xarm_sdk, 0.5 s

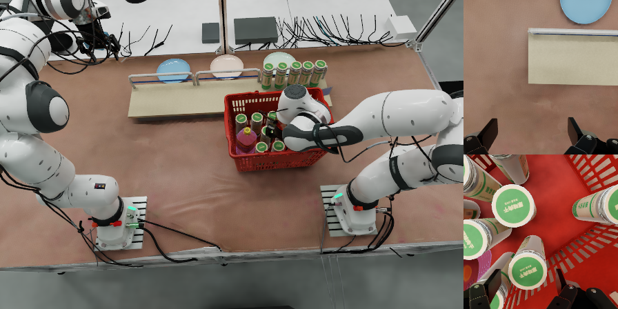R 223 -208 170, -1 0 -100, -58 -82 1, 73. L 549 496 398, -9 0 -100, 1 -100 0, 89. Camera -293 11 1165, 44 -1 -90, -6 -100 -2
right.set_servo_cartesian([222.7, -208.4, 170.1, 179.6, 0.1, -35.2])
right.set_gripper_position(696)
left.set_servo_cartesian([549.2, 495.9, 397.9, -179.9, 5.4, 0.9])
left.set_gripper_position(849)

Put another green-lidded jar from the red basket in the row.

right.set_servo_cartesian([224.9, -206.0, 156.5, 179.6, 0.2, -35.0])
right.set_gripper_position(746)
left.set_gripper_position(850)
